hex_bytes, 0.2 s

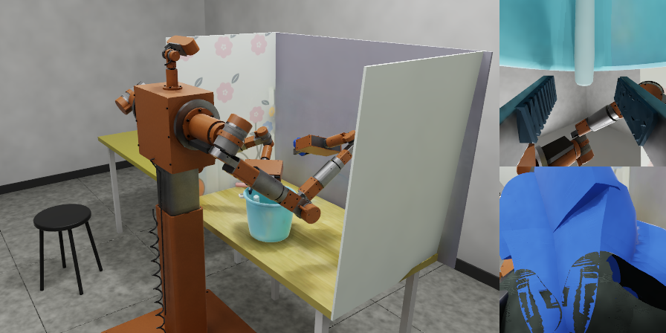R 204 585 1775, -54 44 72, 84 31 44, 29. L 33 701 1647, -17 37 -91, 98 -3 -20, 53. Camera 905, 0 34 94, 100 0 0

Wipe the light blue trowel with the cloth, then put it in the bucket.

800800800800800800FFF804801806800800800678
